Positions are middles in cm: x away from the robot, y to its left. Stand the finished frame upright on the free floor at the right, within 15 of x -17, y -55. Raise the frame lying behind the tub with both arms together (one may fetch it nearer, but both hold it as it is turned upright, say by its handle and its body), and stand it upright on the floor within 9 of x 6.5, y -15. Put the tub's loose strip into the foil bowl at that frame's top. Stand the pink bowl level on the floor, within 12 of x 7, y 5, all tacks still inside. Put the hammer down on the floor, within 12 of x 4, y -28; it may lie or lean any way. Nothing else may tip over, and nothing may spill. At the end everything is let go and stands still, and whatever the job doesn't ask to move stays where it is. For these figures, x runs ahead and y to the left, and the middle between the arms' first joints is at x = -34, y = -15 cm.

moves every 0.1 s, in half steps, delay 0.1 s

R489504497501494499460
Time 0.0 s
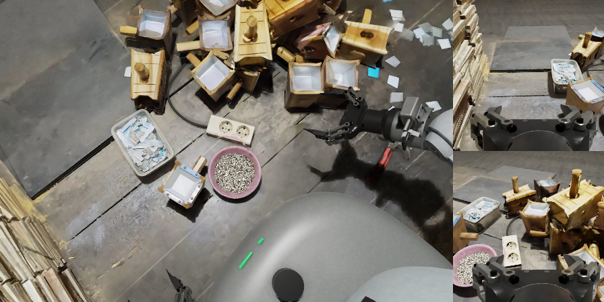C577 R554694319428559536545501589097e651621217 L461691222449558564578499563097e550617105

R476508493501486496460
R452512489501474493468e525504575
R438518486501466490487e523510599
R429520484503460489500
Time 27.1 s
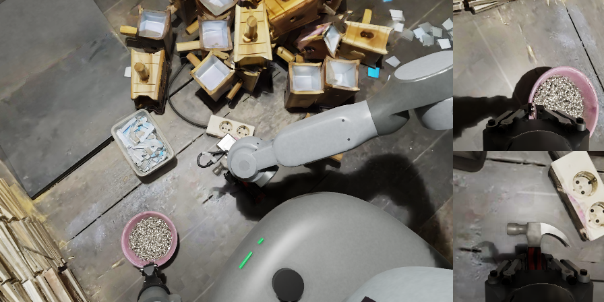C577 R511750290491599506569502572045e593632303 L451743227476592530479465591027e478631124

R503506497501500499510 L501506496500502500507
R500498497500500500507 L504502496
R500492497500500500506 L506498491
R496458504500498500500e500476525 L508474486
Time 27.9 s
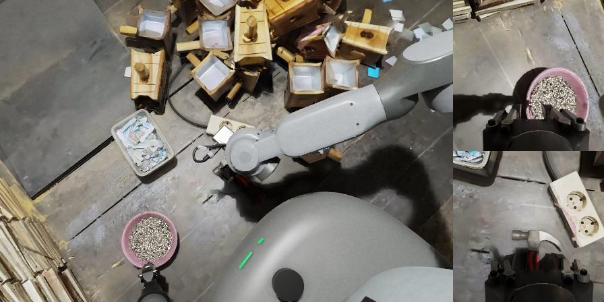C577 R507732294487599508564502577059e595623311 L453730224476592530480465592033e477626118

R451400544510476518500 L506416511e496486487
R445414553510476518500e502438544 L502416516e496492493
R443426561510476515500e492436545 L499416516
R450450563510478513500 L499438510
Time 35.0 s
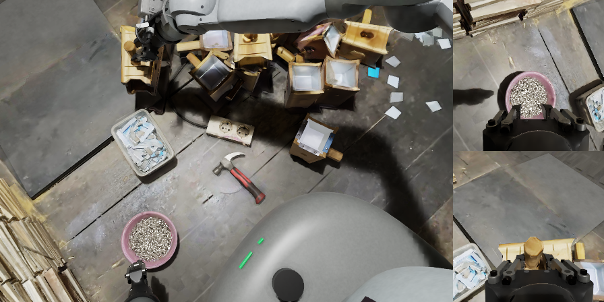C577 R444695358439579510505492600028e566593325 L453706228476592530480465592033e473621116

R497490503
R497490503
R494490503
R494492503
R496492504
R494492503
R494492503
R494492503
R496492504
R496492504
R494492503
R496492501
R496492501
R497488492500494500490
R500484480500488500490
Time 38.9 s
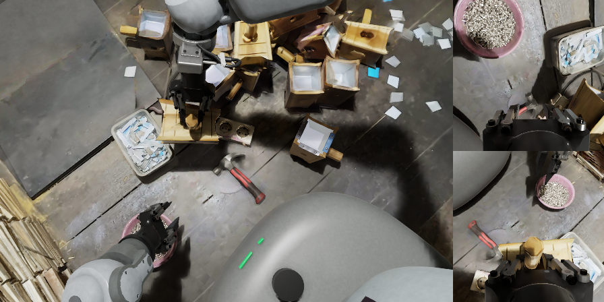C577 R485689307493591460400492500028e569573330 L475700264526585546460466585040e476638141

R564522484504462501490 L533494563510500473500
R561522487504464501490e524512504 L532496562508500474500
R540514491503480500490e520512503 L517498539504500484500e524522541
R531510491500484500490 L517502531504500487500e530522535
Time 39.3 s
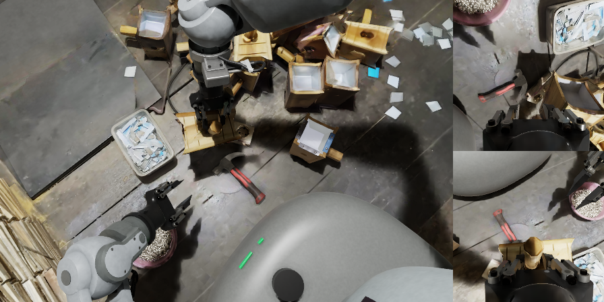C577 R497694304502593463403493477028e572573330 L481699275540577550455469584040e478642150

R530510496501480501490 L519502532506498486500
R532514495501482501490 L521506530506500486500
R531512494501486501490 L516504527504500490500
R520508494500492500490 L507500518503500494500e520512522
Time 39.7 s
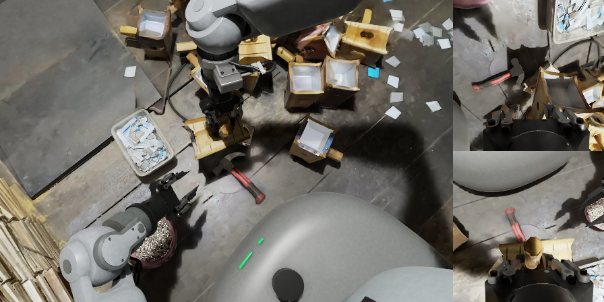C577 R502696304505593465407492465028e574574331 L484700280546572553452470583040e482644155

R516506496500494500490 L510500515503500494500e523512520
R513506498501492501490 L511504514503500494500
R514506497501492501490 L511506511501500493500
R514506497500492500490 L510504513501500493500
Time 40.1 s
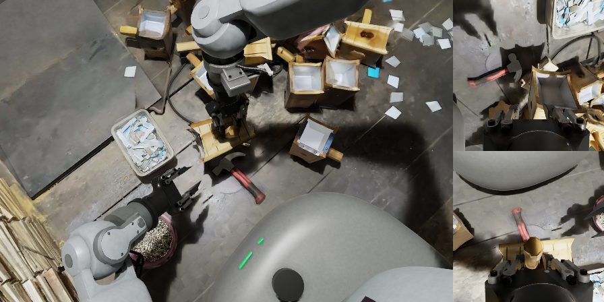C577 R505697304507594466409492460028e575574331 L486701282549569553451471582040e485646158

R516506496499494501490 L507502515503500494500
R514506497500494500490e513510501 L509502514
R511504497 L506500511
R501500496 L504498507501500499500e513506510
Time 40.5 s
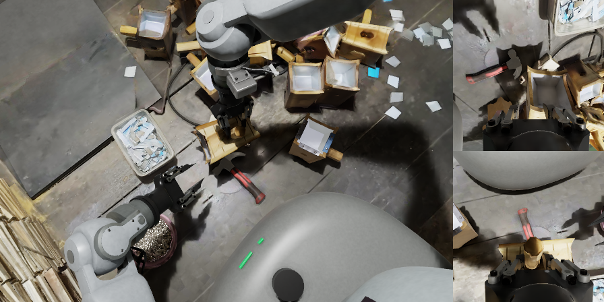C577 R508699304509594466411493456028e576575331 L487702284550567554450472582040e485646160

R497496497 L503498506e511504508
L504498504
hold
hold
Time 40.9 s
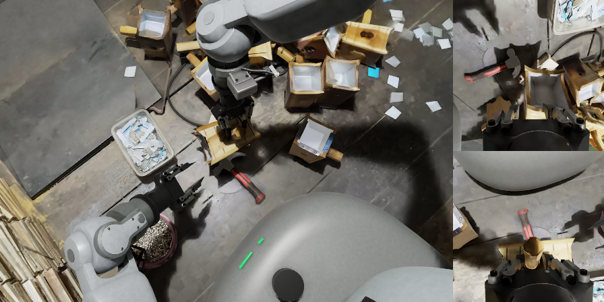C577 R508699303509594466411492456028e577575331 L487701284551567554450472582040e486647161

hold
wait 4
L504508504
L509518508
L520534517
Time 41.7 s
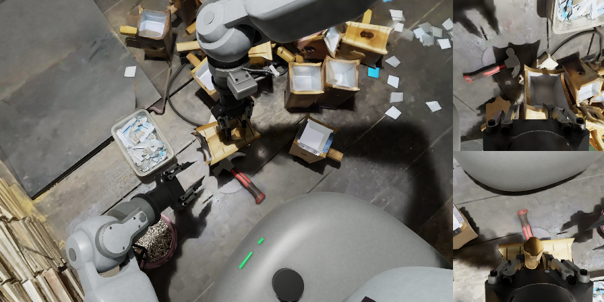C577 R508699303509594466411492456028e577575331 L488703285551567555450471582040e487647162

L526542522
L519528515
L511524514
L510524518
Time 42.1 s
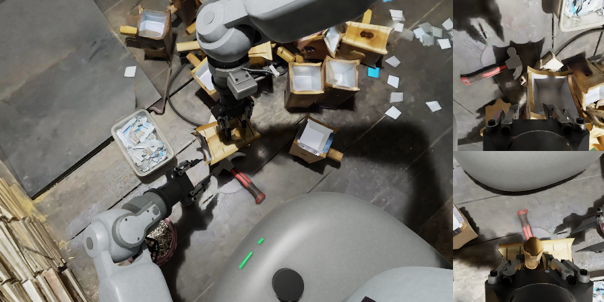C577 R508699303509594466411492456028e577575331 L491709289550567555450471582040e489648165

L520524517
L510514510
L506510508
L504510510
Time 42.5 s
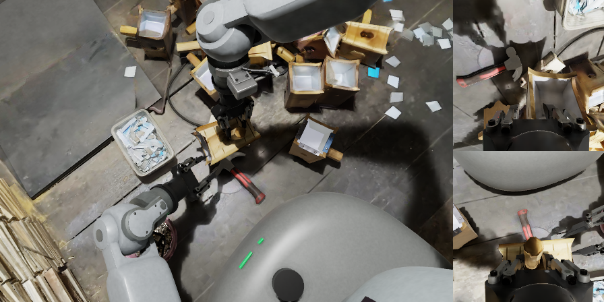C577 R508699303509594466411492456028e577575331 L494713291551567554450472582040e491648167

L509512511
L507512510
L507510510
L504506507
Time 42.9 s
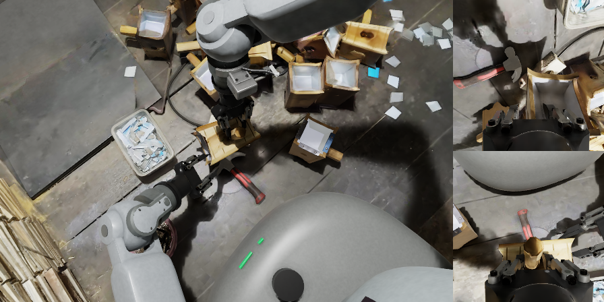C577 R508698303509594466411492456028e577575331 L496715293551567554450472582040e491648169

L503504506
L503506508e489496503
L503504506500500500460e490496501
L497504500500500500460
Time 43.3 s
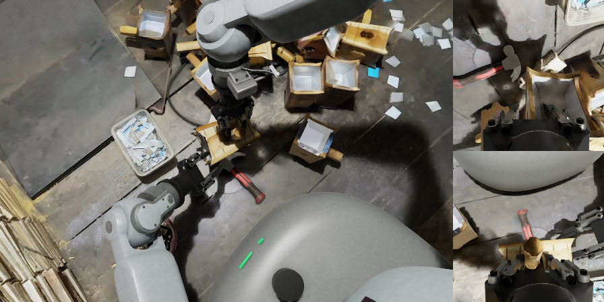C577 R508699303509594466411493456028e577575331 L497716295551566555450471582028e491648169

L497502497500500500472
L496500499500500500492
L496500499500500500492
L496500499500500500492
L496500499
L496500499
L496500499
L496502499
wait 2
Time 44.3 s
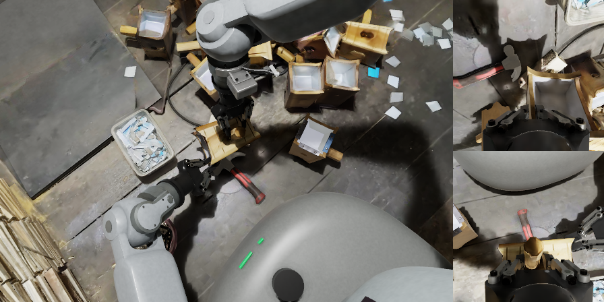C577 R508698303508594466410492456028e578575331 L497716294552566555450471582009e490648169

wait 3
R497498500499502507490 L489496500499502507492
R493496499497504514490 L480490500497504514492
R489490497496508524490 L469476500496508524492
R484486496496512533490 L460468500496512533492
R483484494496514535490 L456462502497514537492
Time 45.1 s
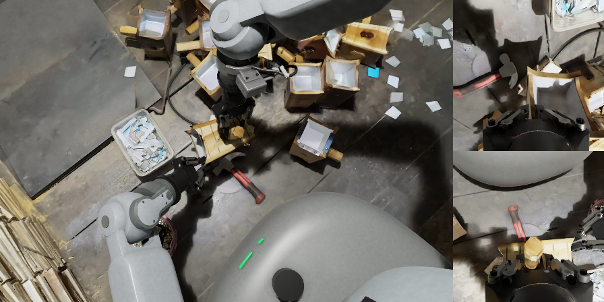C577 R504697303491593465411477461028e587575332 L491712294543575550460466585009e485646170

R484486493495516537490 L458462503497514537492e446478500
R482488493495516537490 L459462502496514538492e443474503
R482488493495514537490 L459460502496516538492
R479490493495514537490 L460460503496516538492
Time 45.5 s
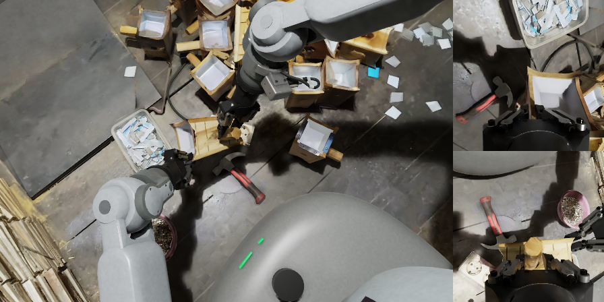C577 R500695302466587464416455469028e601577331 L483706294528585545476461589009e477643171

R477492492495514537490 L460460503496514538492
R477492492496514535490 L462460505497514537492
R476492490496514535490 L465460505497514537492e452468515
R474494489493514535490 L465460505496514538492e451466516
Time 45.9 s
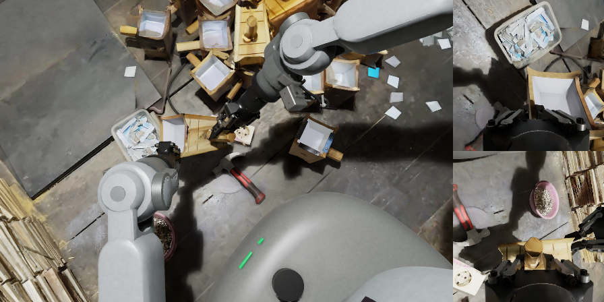C577 R494692301438571467431431480028e611582328 L473698295506591540498460592009e470638174

R472496489493514535490e521540484 L463460503496514538492
R469498489495514537490e511546486 L465462505497514537492
R466496489495514537490 L466462506497514537492
R463498489495514537490 L466462506496514538492e463468520
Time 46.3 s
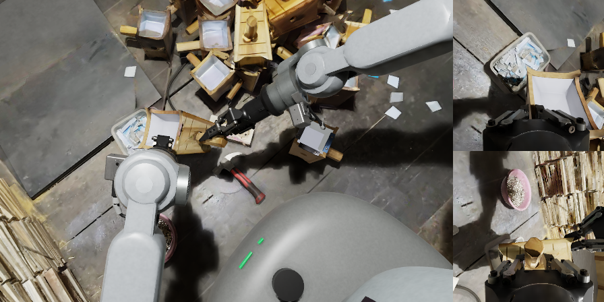C577 R487691299418551472450414489028e613590326 L465691295485592537518465592009e462632178

R462498488496514535490 L468462505496516538492e463464520
R459500485496512535490 L467464502496516538492
R459500485496512538490 L470464502496514538492
R456500485496512538490 L472466503496514538492
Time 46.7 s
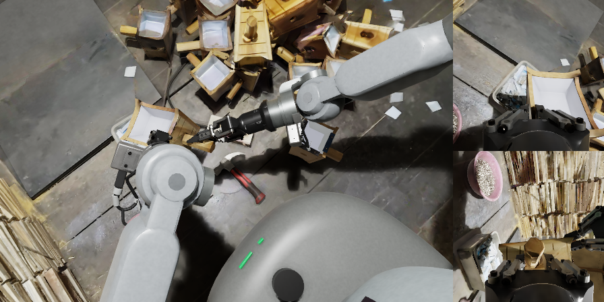C577 R480690298406526480474403496028e608602322 L458684295465586537535475590009e457627181

R453500485496514535490 L472466503497516537492
R455500486496512533490 L475468503497514534492e476472513
R459500485496510530490 L479474502496512530492e479474513
R474500492499506518490 L487482504499508518492
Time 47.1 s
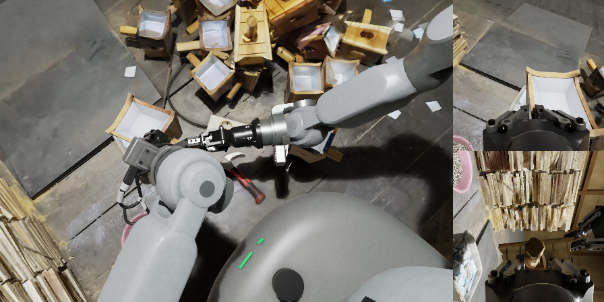C577 R472689296401502488498400500028e601615316 L452678296448576539548488587009e454623183

R484502493500502508490e491528480 L497490503500504508492
R494500497501500504528e501514490 L504492504
R497500497501500501528 L504494504
R499500499501500501525 L507494504
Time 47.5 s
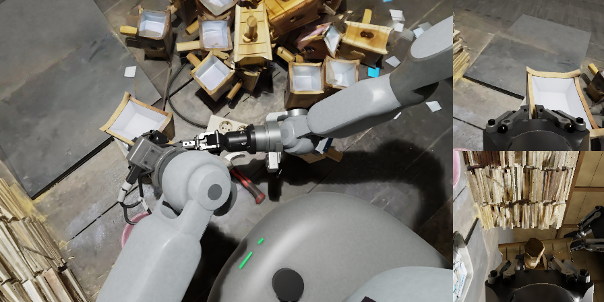C577 R470689295401498489502400501046e598620313 L451677295446574539549490587009e453622184

R503502500501500499509 L507494504
R503504500 L507494504
R503504500 L506494506
R501504501 L506494506
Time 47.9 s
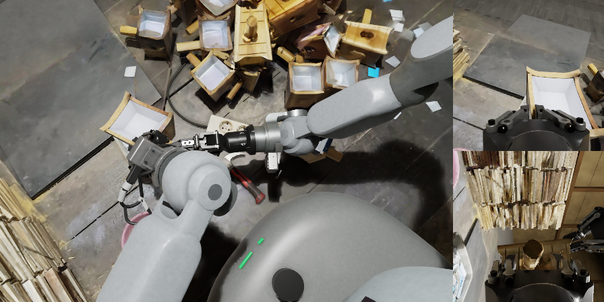C577 R470689294401498489502400501054e599620313 L451677295446574539549490586009e453622184

R501504501 L504496504
R501504501 L506496503
R501504501 L506496503
R504504507 L506496503
R509502511 L504496504
R526500534 L504496504
R540498553 L503498503e490486507
R534500551 L503498503e489484509
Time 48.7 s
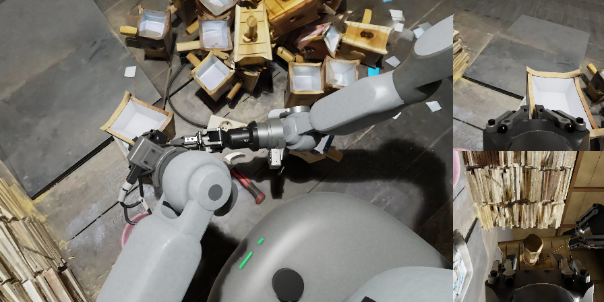C577 R474688300401498489502400501054e601618314 L452677296446575539550490586009e452621184

R539494544 L506502494500504500492
R547486541 L511510486500506500492
R557486553 L514516480500508500492
R556474549e550470507 L524528470500512500492
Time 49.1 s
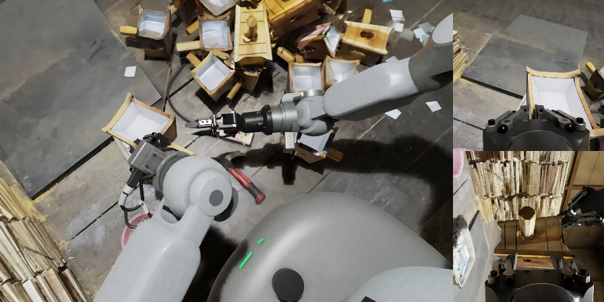C577 R481687307401498489502400500054e606614316 L452678294447574541552490585009e450620182

R555464541e555466507 L527536459500516500492
R551460539 L531538454499516499492
R538466529 L532538453499516499492
R527470518 L536540454500518500492
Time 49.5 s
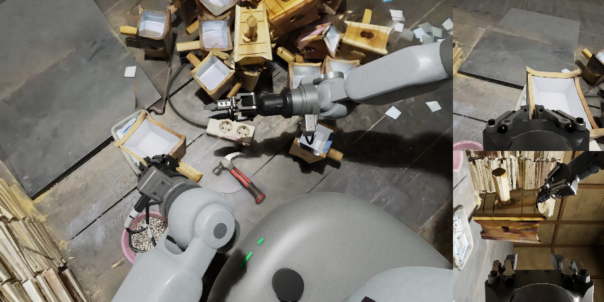C577 R492680316401499489501400500054e615607318 L457685286452574547561490579009e449620172

R518474510 L532540453499516499492
R510486507 L532544456499516499492
R503496503 L529544459500518500492
L528546457499516499492
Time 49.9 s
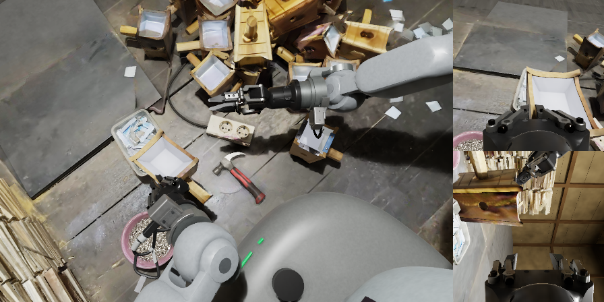C577 R494677317401499489501400500054e618604318 L463694277458574552570490570009e448619162

L522552463500516500492
L522558472501518499492
L517560469499516499492e510506465
L508562477499514501492e514510472
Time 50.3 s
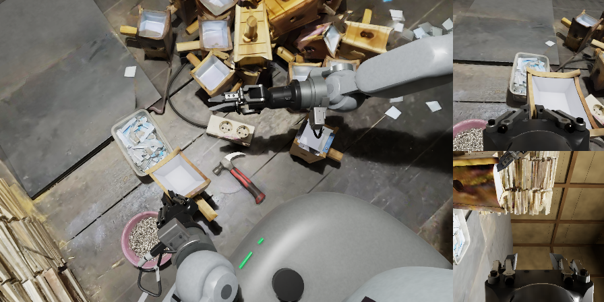C577 R494677317401499489501400500054e618604318 L467705271465574557579490561009e449619155

L506568486500516500492
L504562487499514499492
L497558489497510500492
L499556496499508501492
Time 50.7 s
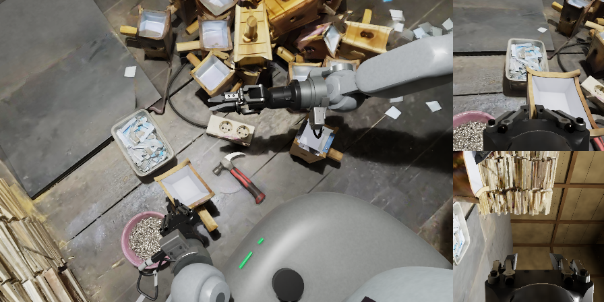C577 R494677317401499489501400500054e618604318 L468716269471574560584490553009e450620152

L501544499500504500527
L504526499500502500527
L501510501500500500522
L504506499499500499506e508508494
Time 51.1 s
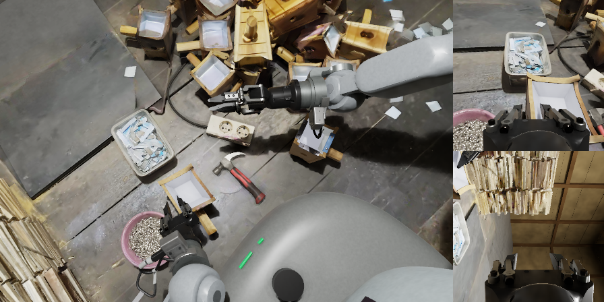C577 R494677317401499489501400500054e618604318 L468722269472574561585490551034e451621153

L506498497e506506491
L506492497
L503468497
L503454497
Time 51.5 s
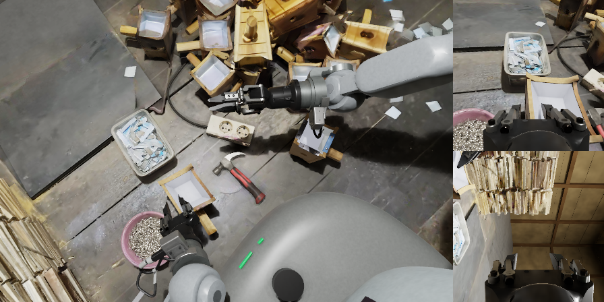C577 R494677317401499489501400500054e618604318 L468720268472575560585490551034e451621151

L501448504
L506464503
L504472499
L503476497
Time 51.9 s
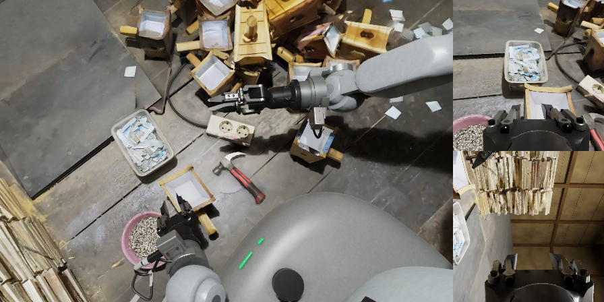C577 R494677317401499489501400500054e618604318 L469711269472574561585490551034e449618150

L501478499
L503482500e503500491
L501486499e504502490
L503486497
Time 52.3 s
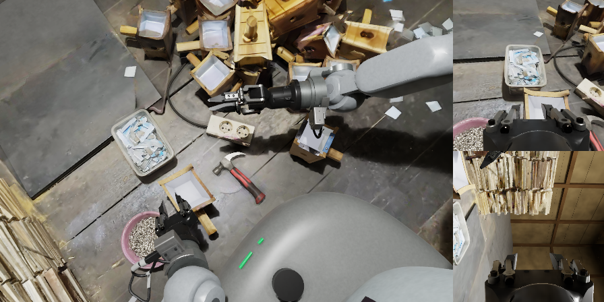C577 R494677317401499489501400500054e618604318 L468707269472574561585490551034e449617148

L503488497
L503492497
L501494499
L501496499
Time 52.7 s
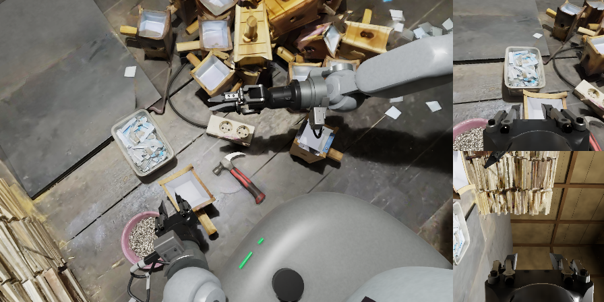C577 R494677317401499489501400500054e618604318 L468705269472574561585490551034e449617148

hold
hold
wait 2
L487500513497502500496
L473502527494504500500
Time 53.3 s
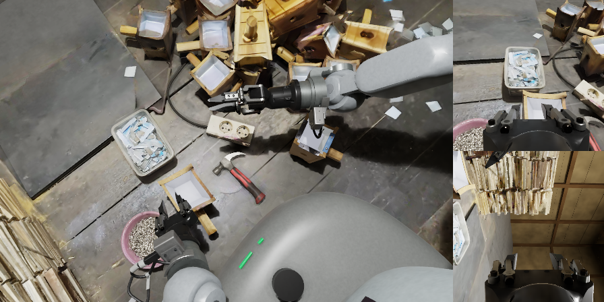C577 R494677317401499489501400500054e618604318 L468705269473575560586490551034e448616149

L455500548496506501500
L451504556494508500500
L447504557492508500500
L464502537496504501500
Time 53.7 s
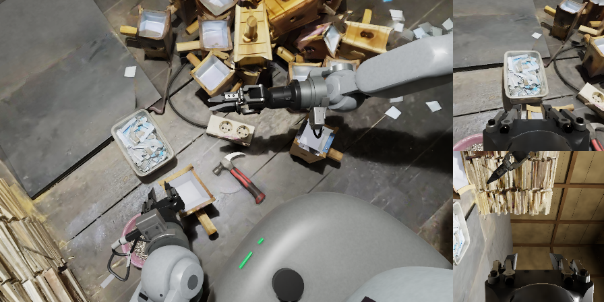C577 R494677317401499489501400500054e618604318 L460706279477578558588492546031e446615155

L465502538496504501500e502506524
L462510544492508500500e500506537
L448504558492508500500
L459504539494504500500
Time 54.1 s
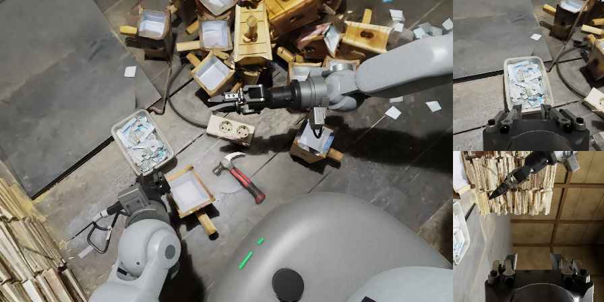C577 R494677317401499489501400500054e618604318 L452706288480581555591495541031e445615162

L462510538494504500500
L465524544492508500500
L452522557493508501500
L465518533494504500500
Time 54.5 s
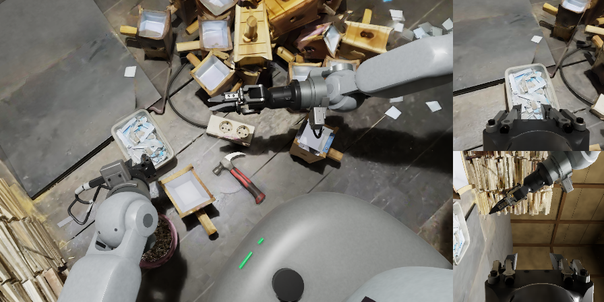C577 R494677317401499489501400500054e618604318 L446709297483583553593496537031e444614172

L471532527493504501500e495482554
L476548536492506500500e501484571
L472546543493508501500
L473536524493504501500
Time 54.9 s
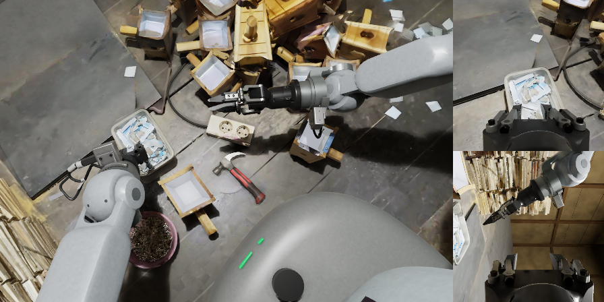C577 R494677317401499489501400500054e618604318 L442715303485585550594497533031e445612182

L480534514493502501500
L492532517494504500500
L493530516e507488544
L490526510496502501500e505484538
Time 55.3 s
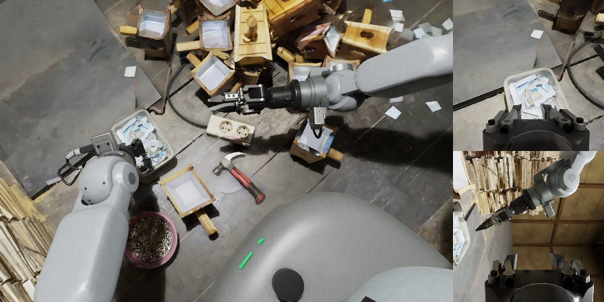C577 R494677317401499489501400500054e618604318 L439722308487587547595498531031e447612192

L489520509
L494516509499502501500
L496516507
L500514506497502500500
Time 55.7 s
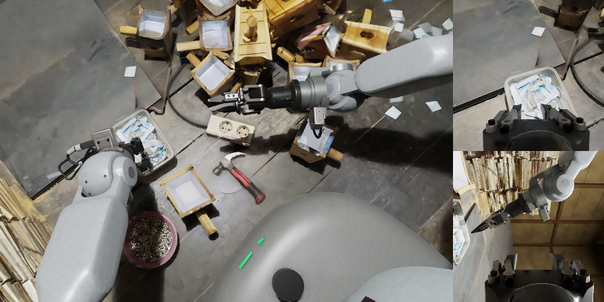C577 R494677317401499489501400500054e618604318 L437725309486588546595499530031e448610197

L501514507e504490524
L500516506e506490525
L496508504
L499504501
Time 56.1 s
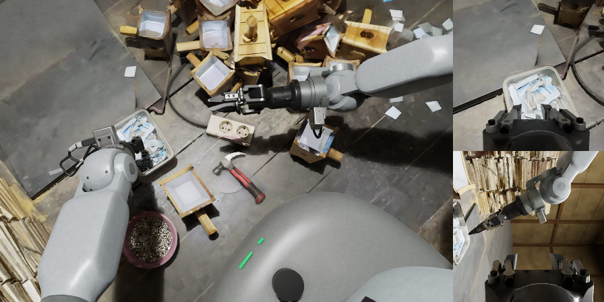C577 R494677317401499489501400500054e618604318 L437727310487588545596500529031e449609200

hold
hold
hold
hold
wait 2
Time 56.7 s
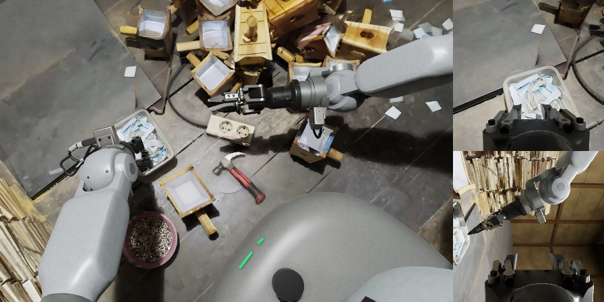C577 R494677317401499489501400500054e618604318 L437727310487588545596500529031e450609201

hold
L500508503
L499514507
L497530514
L494542517
L490542516
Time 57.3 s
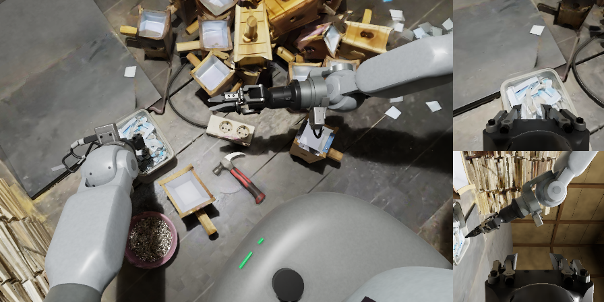C577 R494677317401499489501400500054e618604318 L438731314488588546596499528031e454611205

L485538513
L486530506
L490526499
L491520494
